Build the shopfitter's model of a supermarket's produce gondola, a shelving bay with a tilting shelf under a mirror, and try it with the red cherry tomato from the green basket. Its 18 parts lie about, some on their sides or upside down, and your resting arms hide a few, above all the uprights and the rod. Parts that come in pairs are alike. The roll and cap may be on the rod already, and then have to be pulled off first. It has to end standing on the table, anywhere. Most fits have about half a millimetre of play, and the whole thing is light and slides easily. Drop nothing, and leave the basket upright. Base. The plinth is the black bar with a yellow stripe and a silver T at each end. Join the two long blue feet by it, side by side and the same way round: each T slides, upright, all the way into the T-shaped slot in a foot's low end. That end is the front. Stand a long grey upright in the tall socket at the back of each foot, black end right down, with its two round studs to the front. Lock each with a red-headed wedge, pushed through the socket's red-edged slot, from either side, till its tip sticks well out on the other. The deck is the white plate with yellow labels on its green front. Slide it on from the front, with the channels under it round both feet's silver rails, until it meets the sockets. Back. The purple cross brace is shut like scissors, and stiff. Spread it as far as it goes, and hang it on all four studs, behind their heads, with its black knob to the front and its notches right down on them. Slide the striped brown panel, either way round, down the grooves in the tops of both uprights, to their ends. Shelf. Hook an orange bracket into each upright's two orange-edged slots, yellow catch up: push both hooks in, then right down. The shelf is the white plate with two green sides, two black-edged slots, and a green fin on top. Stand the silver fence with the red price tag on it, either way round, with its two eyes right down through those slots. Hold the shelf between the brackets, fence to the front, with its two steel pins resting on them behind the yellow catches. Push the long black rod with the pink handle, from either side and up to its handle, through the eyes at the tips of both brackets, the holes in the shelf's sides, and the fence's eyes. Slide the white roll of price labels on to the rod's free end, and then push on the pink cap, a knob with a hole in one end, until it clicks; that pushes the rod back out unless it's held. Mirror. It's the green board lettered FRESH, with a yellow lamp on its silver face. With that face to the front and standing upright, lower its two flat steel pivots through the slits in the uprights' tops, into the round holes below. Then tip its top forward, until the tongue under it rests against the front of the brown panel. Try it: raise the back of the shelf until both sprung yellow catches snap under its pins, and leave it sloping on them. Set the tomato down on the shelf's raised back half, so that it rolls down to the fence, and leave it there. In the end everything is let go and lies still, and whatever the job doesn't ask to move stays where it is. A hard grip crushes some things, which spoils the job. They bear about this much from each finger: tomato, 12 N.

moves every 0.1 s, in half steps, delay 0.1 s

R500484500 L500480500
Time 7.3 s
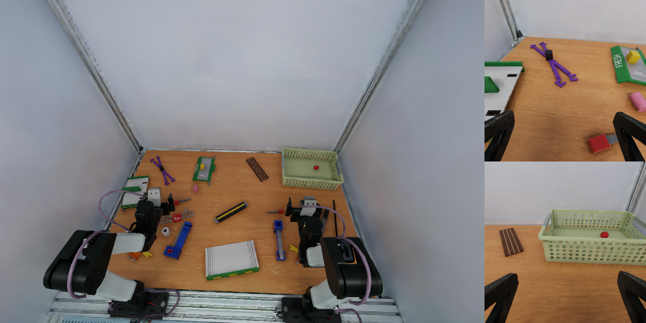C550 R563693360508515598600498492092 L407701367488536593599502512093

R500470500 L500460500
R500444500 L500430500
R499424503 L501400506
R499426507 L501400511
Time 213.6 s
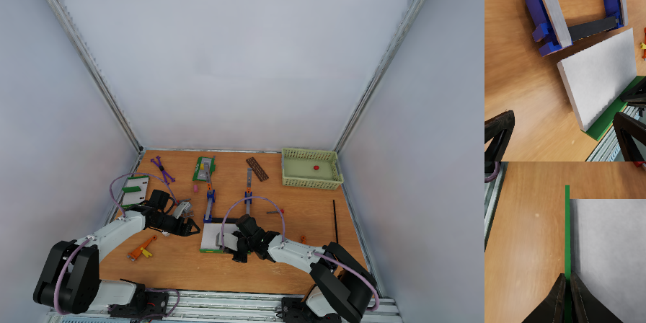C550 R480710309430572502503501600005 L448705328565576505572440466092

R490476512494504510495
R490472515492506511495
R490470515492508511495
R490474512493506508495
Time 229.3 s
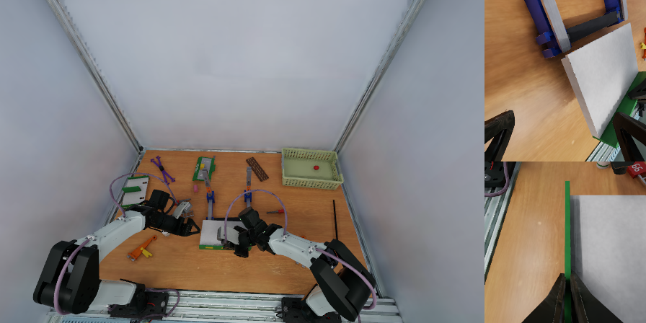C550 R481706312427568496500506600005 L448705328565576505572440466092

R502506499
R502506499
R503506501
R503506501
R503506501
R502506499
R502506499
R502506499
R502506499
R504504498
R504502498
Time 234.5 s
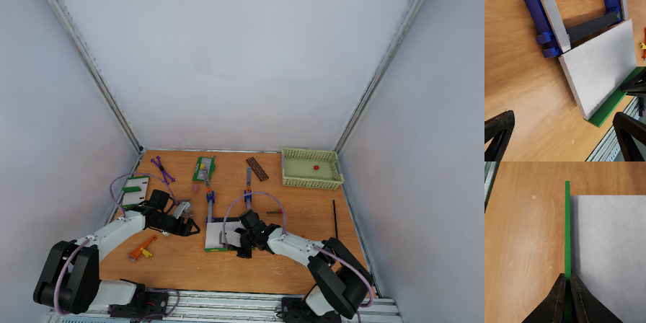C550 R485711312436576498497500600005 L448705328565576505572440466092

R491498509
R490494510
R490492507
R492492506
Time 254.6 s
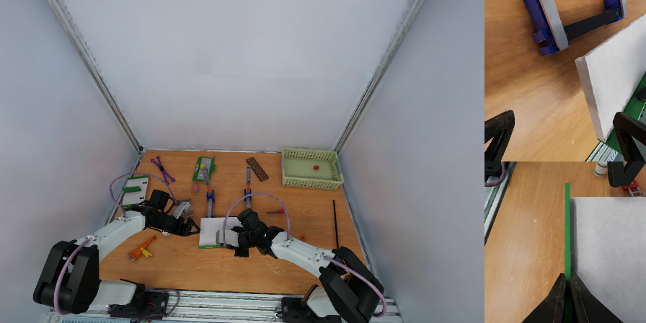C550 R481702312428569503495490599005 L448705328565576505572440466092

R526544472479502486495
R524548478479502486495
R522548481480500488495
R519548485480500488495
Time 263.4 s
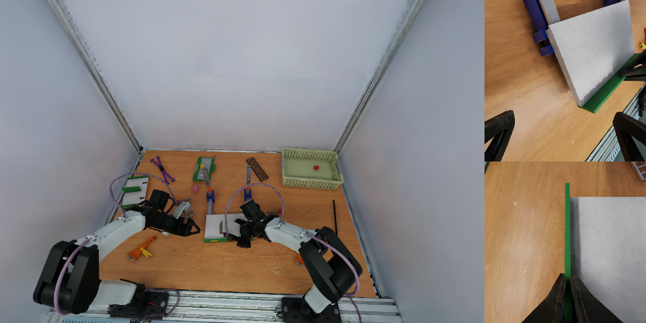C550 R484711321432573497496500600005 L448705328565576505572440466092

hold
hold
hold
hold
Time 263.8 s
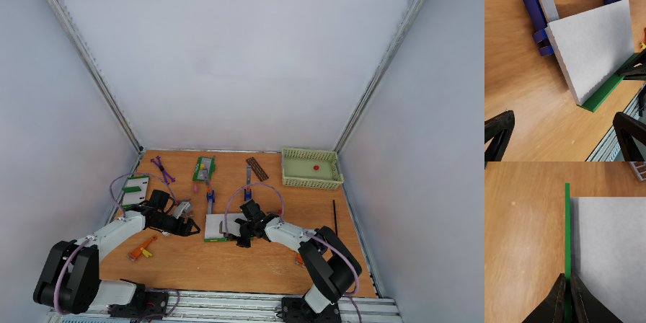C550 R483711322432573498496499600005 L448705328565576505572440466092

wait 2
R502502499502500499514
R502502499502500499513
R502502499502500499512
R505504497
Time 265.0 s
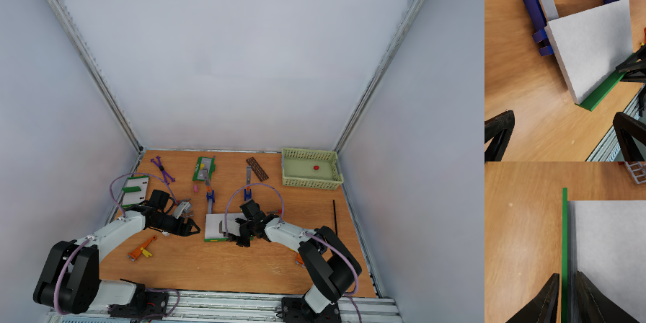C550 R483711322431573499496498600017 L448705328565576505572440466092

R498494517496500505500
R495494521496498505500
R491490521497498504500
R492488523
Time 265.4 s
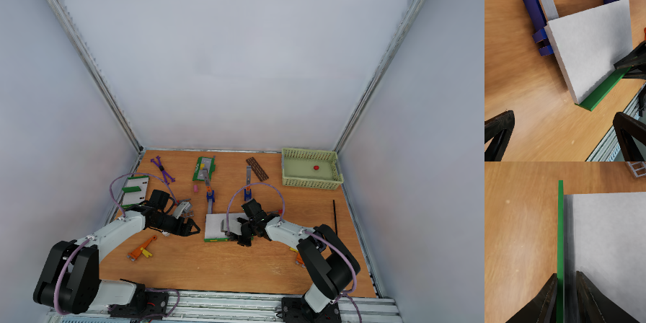C550 R484712323431572498497500600017 L448705328565576505572440466092

R492488527
R493488533
R494488535
R495488530506502503500
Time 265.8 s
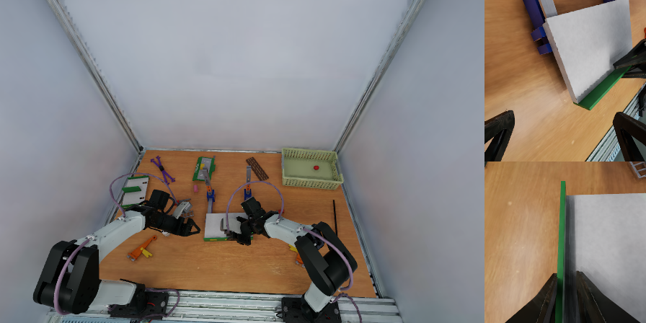C550 R484712324431572495496503600017 L448705328565576505572440466092

R497488524506502503500
R496488522506502503500
R496490522506502503500
R496488522506502503500
R496488522506502503500
R496490522506502503500
R496490522506502503500
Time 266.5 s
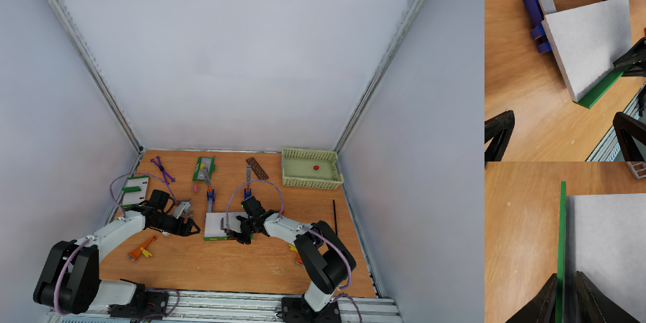C550 R484712324431572495496503600017 L448705328565576505572440466092

R494490519505502502500
R493492513
R494494506
R497498499
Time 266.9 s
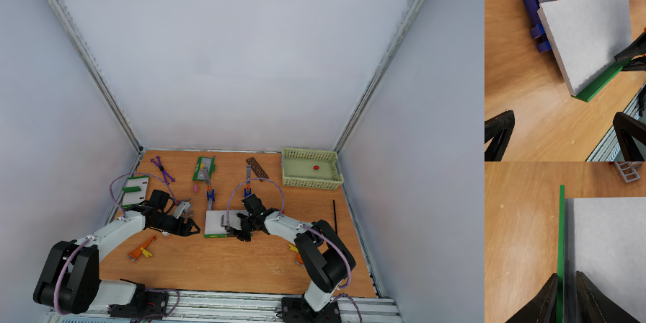C550 R483710327430571497497501600017 L448705328565576505572440466092

R498500496
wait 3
R501500493
R502502487
R498502488
R496500488500502500500
R495500496
R498500501
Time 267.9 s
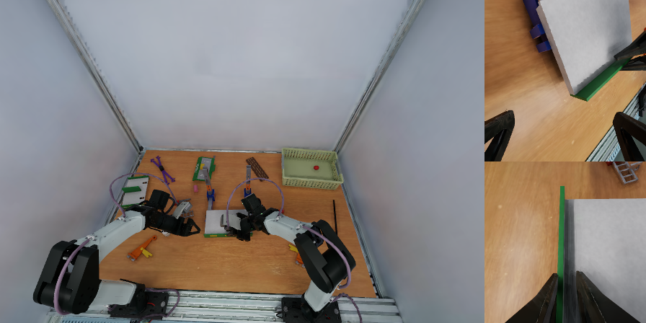C550 R483710328430571498497500600017 L448705328565576505572440466092

R498500510
R499500519
R497498529
R500500530
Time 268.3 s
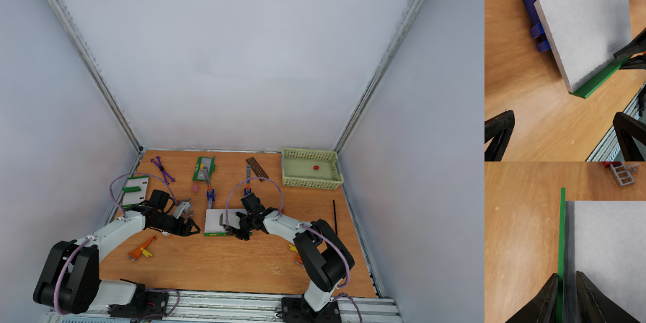C550 R482710329430571499498499600017 L448705328565576505572440466092

R503502528
R506504524
R505506518495498498500
R506508515492498498500
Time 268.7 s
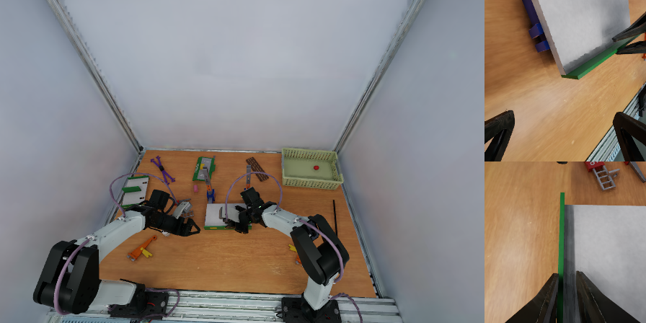C550 R481709336429571502499497600017 L448705328565576505572440466092

R508510514492498498500
R508510514490498498500
R508510516490496498500
R507508512490496498500
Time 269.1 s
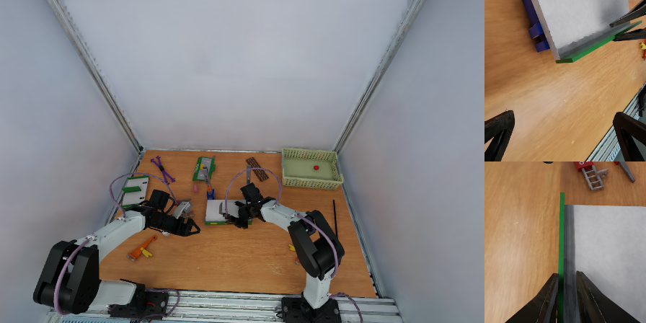C550 R481709342430571503500496600017 L448705328565576505572440466092

R506508503490496498500
R505508497488496499500
R505508497488496499500
R505508502491496500500
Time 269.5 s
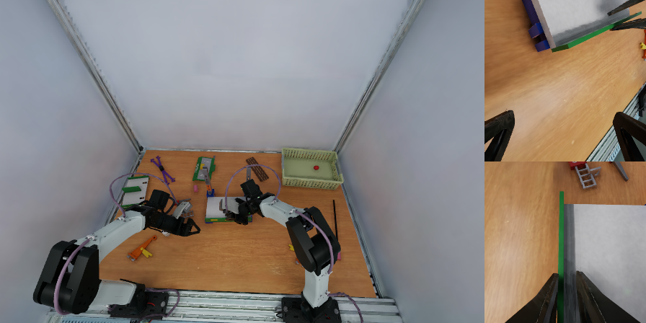C550 R481709345430571502499496600017 L448705328565576505572440466092

R505506502491498500500
R505506493494498501500
R507506487
R506506486
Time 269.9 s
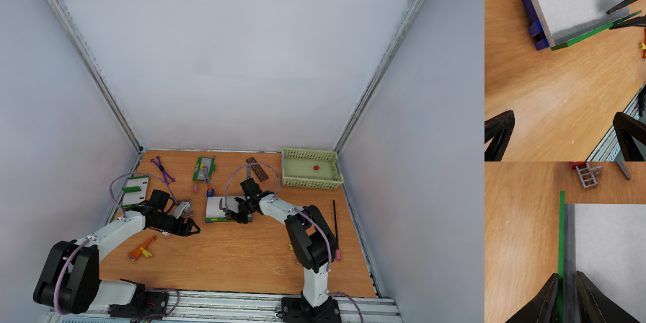C550 R481709345430571500498498600017 L448705328565576505572440466092

R507506487
R507506487
R507506487
R507506487
R507506487
R507506487
R507506487
R507504487
R502500487
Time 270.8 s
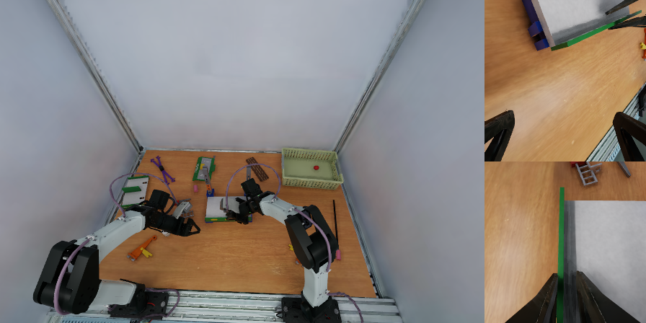C550 R482710345430571500499499600017 L448705328565576505572440466092

R499496489
R497494490
R496494493
R499494494
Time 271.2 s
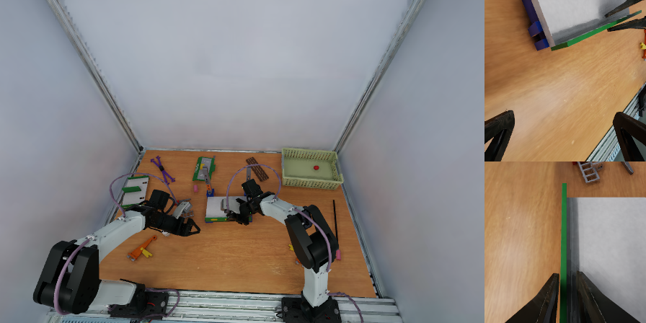C550 R482711344430571499499500600017 L448705328565576505572440466092

R500494496
R501496497
R500498496
hold
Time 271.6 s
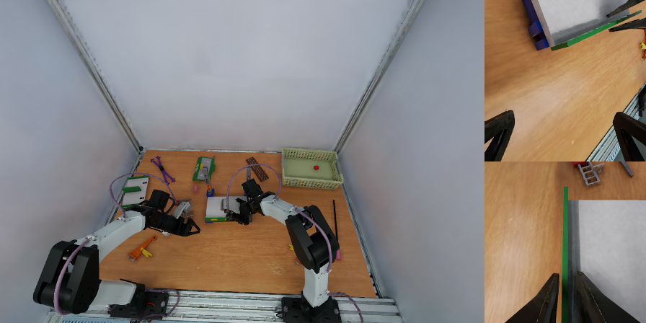C550 R482710344429571499498500600017 L448705328565576505572440466092

hold
hold
R500502500499500498520
R500502500500500500520
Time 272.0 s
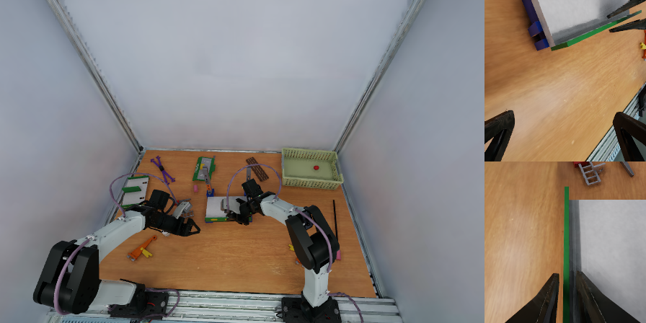C550 R482710344430571499498500600024 L448705328565576505572440466092

R501500502500500500513
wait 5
R507492501 L490492519498490505500
R514484501 L480486538497480511500
R525472500 L460476583496462522460
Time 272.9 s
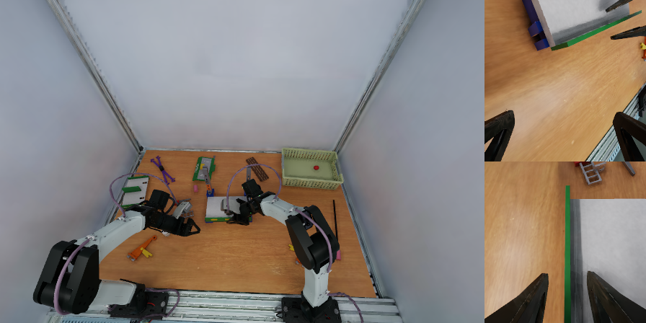C550 R482710343430571498498501600037 L448704328565576505573440467092

R535460502 L443472619495446532460
R535458502 L425486652496436543469
R531462499 L412504663494430548494
R533466503498506496500 L402518664496428552500
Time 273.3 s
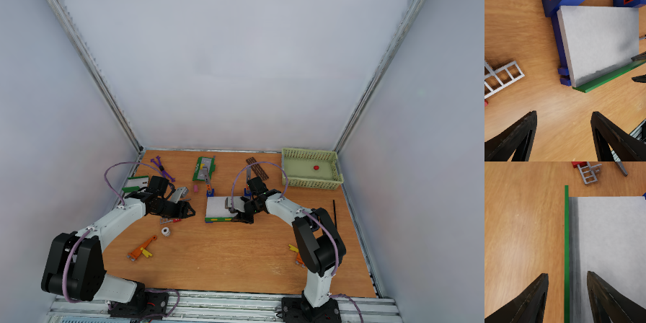C550 R487706344430571499499500600037 L443699346553583519585450483050

R538466511495514496500 L395524665499426553500
R570450521492534489500 L386520663504424554500
R603434531486550482500 L379516664509422554500
R637422527480570475500 L370514660513418554500
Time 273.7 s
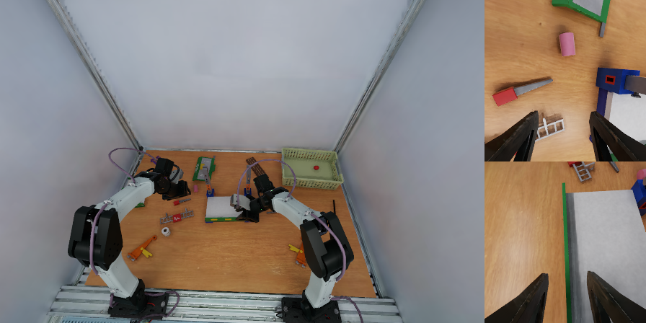C550 R496699345431573504509503600037 L431703375521592532595473515049

R657418518475580470500 L361514656518414554500
R665420498471586468500 L354512646523410556500
R669424482470590469500 L348510640528408556500
R672436465469592467500 L347508625533408557500
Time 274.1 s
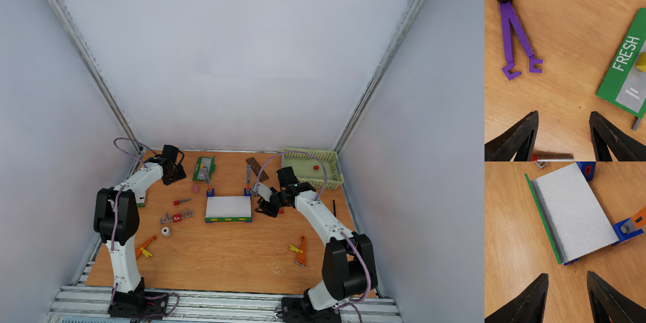C550 R517687347442579519541509591037 L418706396491591541590489543049

R674444452470594466500 L346506610536408555500
R670460452473590462500 L366512576532424547500
R664472455478586459500 L387514551527438538500
R631484466483570464500 L415512523518458529500
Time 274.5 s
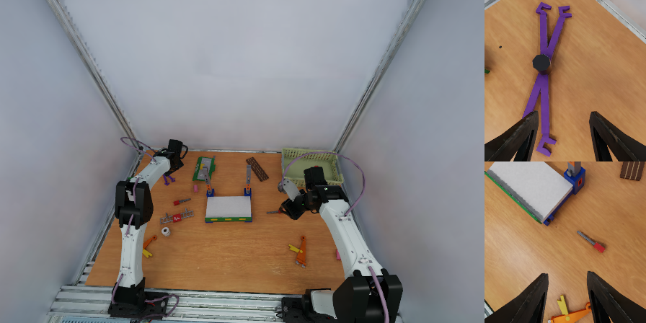C550 R544677340467589531579509560037 L401712414456579543568499573049

R604492474487554468500 L437500518516472521500
R566494487492534477500 L454490516513482516500
R542496498495522482500 L465482514514486513500
R528496505496514488500 L468484513511488512500
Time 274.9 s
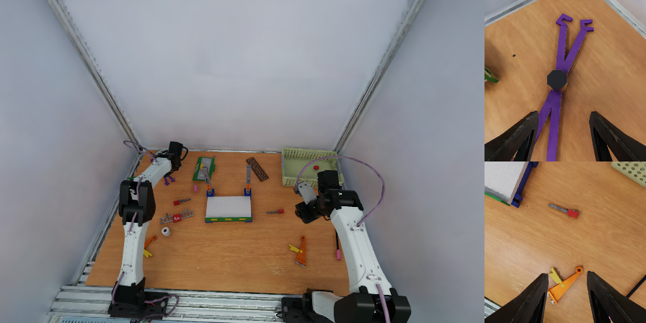C550 R554676336481593531589503545037 L397714415449576541563500578049

R523494508499512489500 L469486510508490511500
R519494510500510491500 L470488507507490510500
R518492513500508491500 L470488507507490510500
R516494512501506493500 L474490507507490510500
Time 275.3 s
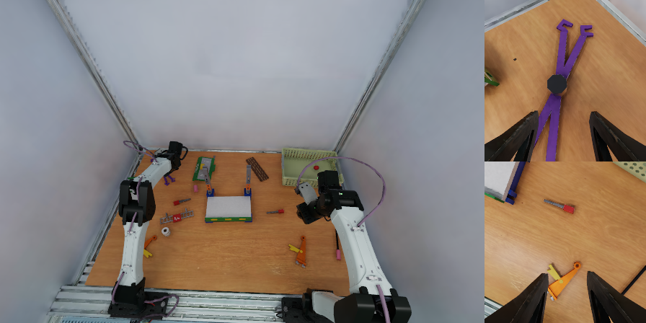C550 R556676335484594531591502542037 L396714415448574542562499579049

R510498510 L480492506504494507500
R506504503 L490494503503496505500
R503504501
R501502502
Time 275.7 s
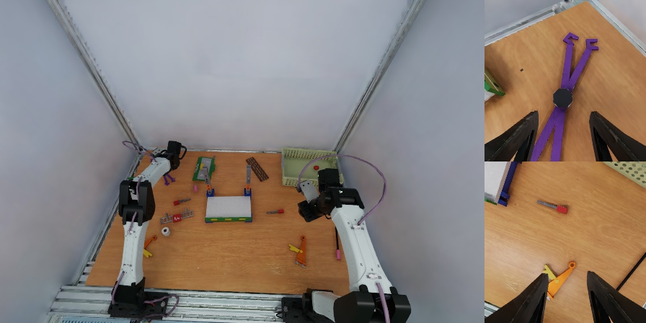C550 R558676336488594531592499540037 L393713416443571542559499581049

hold
L504502498
L504502498
L504502498
L504502498
L504502498
L504502498
L504502498
L494512506
L488520511
L482526514
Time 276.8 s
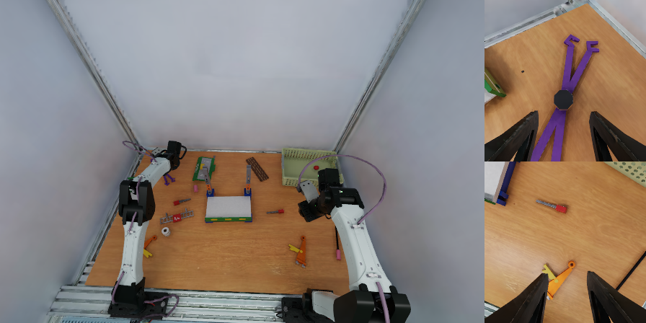C550 R558676336488594531592499539037 L392713416443570542559499581049

L483526511
L482520514
L486512516
L487510518
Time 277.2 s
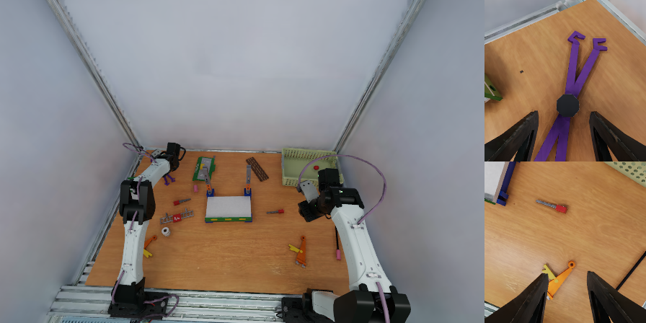C550 R558676336488594531592499539037 L390716417442571541557500582049

L487514518
L486516516
L486516516
L492510515
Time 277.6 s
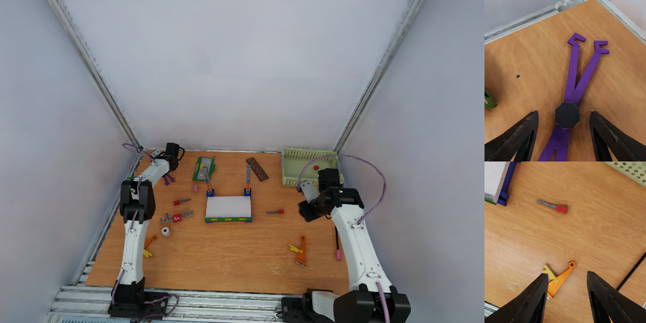C550 R558676336488594531592499539037 L388718418442570541557500582049

L496506514
L499502512
L500502509
L500502509
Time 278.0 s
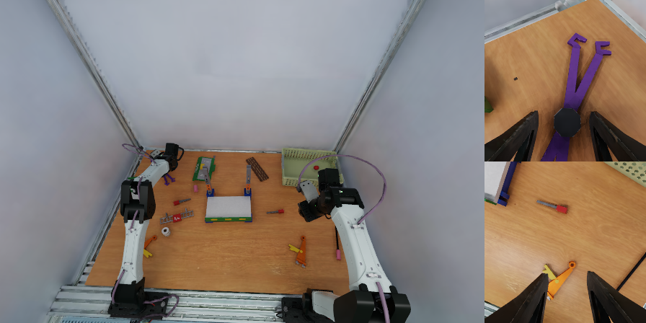C550 R558676336487594531592499539037 L387719419442570541557500582049

L500502509
L499502507
L497502504
hold
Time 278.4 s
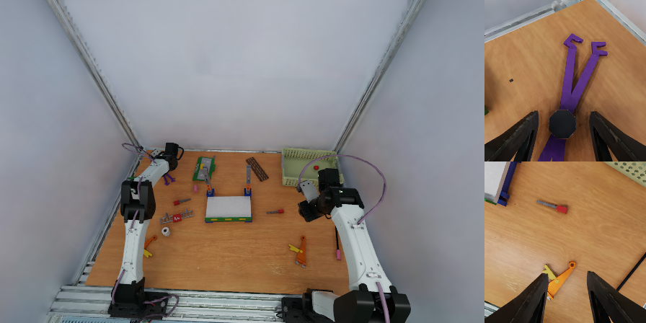C550 R558676336487594531592499539037 L388719420443571542558499581049

hold
hold
hold
hold
L502500499500500500460
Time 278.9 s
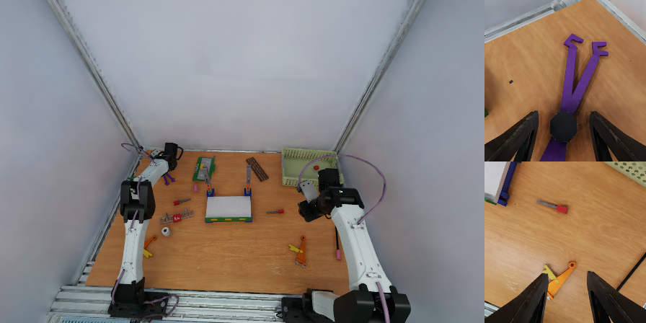C550 R558676336487594531592499539037 L387719420443571542559499581049

L502500499500500500460
L502500499500500500466
L502500499500500500481
L502500499500500500481
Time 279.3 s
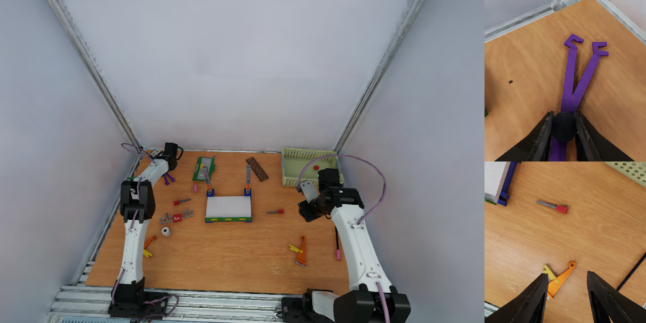C550 R558676336487594531592499539037 L387719420443571542559499581021

L500500500500500500481
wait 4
R479496500511504499500 L502488499
R460490501523506497500 L502474499
R420478495548514504500 L502456499
R392470485566520512500 L502438499
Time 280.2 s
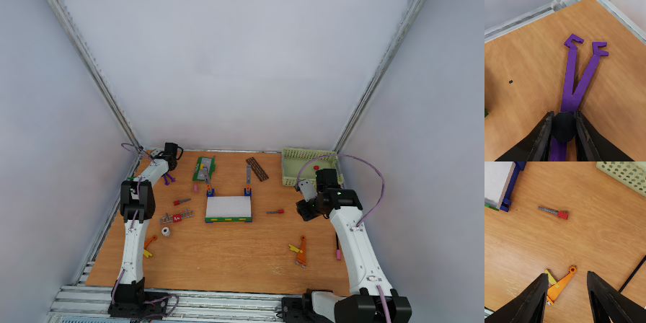C550 R552674337487591539591496540037 L387718420443571542559500581021

R384458478576530532500 L501430497
R390444484582536551500 L500430496
R406440482573538572500 L496424484499504498490
R416440479564536586500 L495410478500506496490
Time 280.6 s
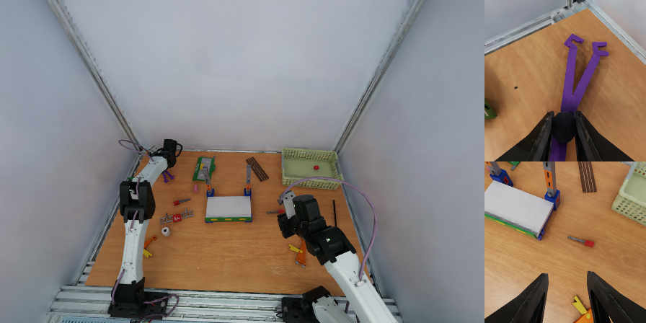C550 R531669328473568568593499537037 L387713420444571542559500581021

R432438471551532600500 L488372456502516490490
R440436464541526607500 L479334436502522487490
R457440462530520611500 L481310413507530487490
R466446462518514610500 L488298406513534486490
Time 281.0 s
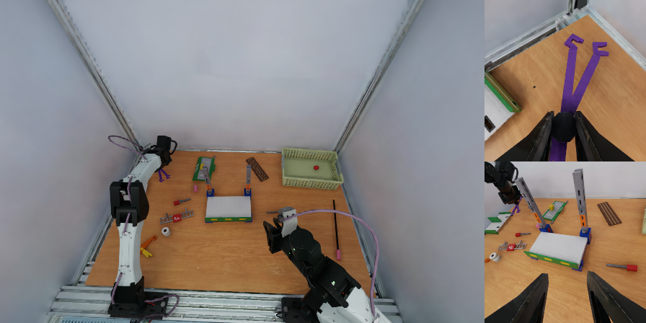C550 R520662320455538581589528536037 L386702414449575543564499577021

R476458485511512592500 L533322426521542493490
R481468503506512571500 L577346457528546497490
R487480523502512546500 L622370487536550503490
R491490525502510529500 L650382504541552505490
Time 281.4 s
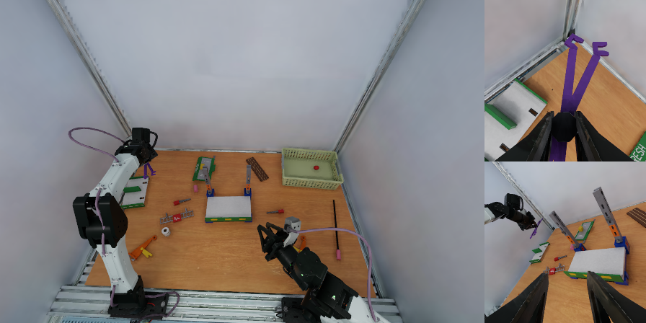C550 R515656317446512583571560538037 L388672403461570560576488564021

R494498519500508516500 L667376503548552506490
R498506513498506510500 L664358496556550504490
R502510508499504507500 L651342481563546503490
R504512507498504505500 L644332468564544502490
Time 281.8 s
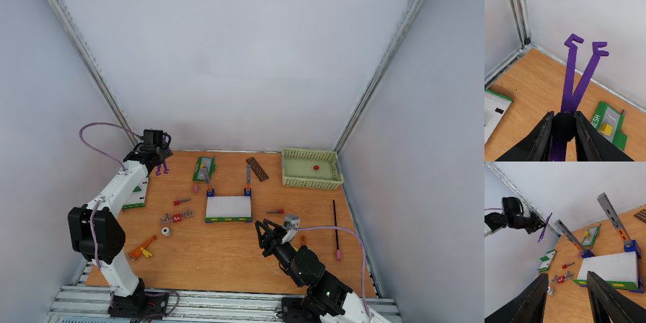C550 R513655318446509583568563537037 L411662402476559577589482542021

R503514505 L640332452565542499490
R502518504 L639334442566542496490
R502516504 L630340426565540495490
R501512502 L624342413564540493490
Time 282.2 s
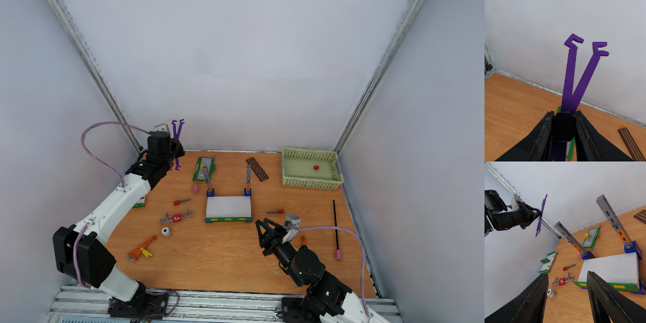C550 R514655319446508584567565537037 L432643395494536593595474516021

R501504502 L613342397565540490490
L602342386566538487490
R504502503 L590348372567538485490
R504504503 L582354365566536483490
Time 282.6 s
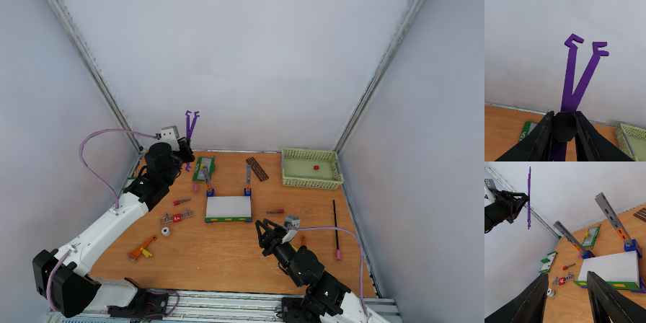C550 R514656319446508584566565536037 L452622378516507598594470487021

L591400381550534480490
L601440401535534481490
L621500429513532482490
L635550448497530486490
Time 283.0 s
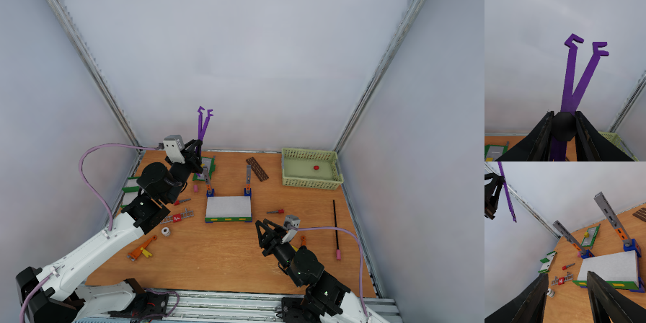C550 R514656319447508584567565536037 L468612362534487593587467463021

L642580451487528489490
L643598449481526490490
L635598434480524488490
L625588424481524485490
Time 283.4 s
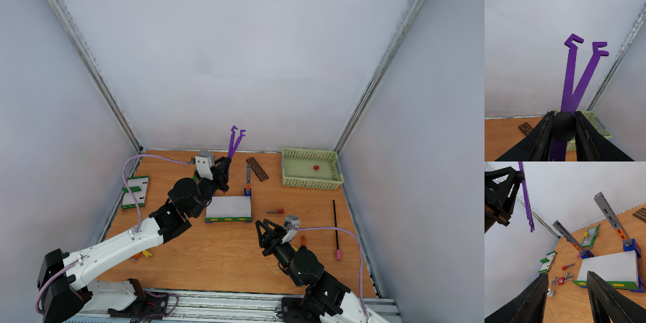C550 R514656319447508584567565536037 L489626355547495588581464454021

L611578420484520486490
L598572420484518486490
L570552435487512489490
L546536450491508487490
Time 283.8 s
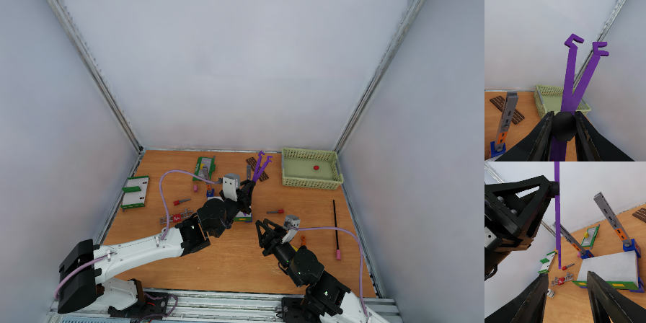C550 R514656319447508584567565536037 L508640343558503582575459448021

L520514473494504489490
L504500486498500488490
L499494494500500491490
L497494495500500491490
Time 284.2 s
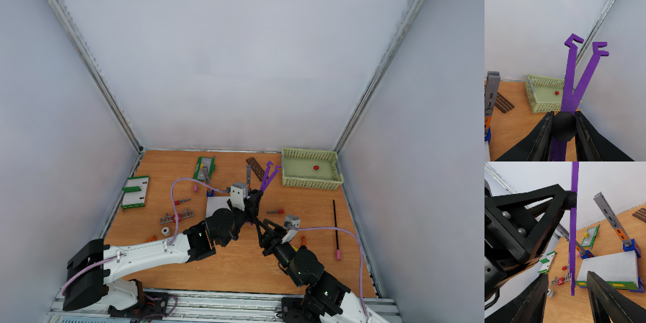C550 R514656319447508584567565536037 L513644338560505580573456448021

L497496495499500494490
L499498494499500494490
L499498494
L498496496
